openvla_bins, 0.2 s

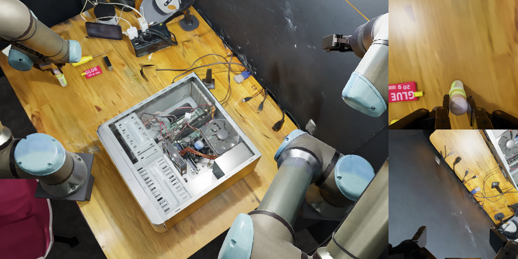R 371 -197 860, 3 -9 100, -100 -7 2, 88. L -561 -241 1436, -1 40 92, -94 30 -14, 27. Camera 1329, 1 -40 -92

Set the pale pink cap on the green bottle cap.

128 128 128 128 128 128 255 127 129 131 128 128 128 43
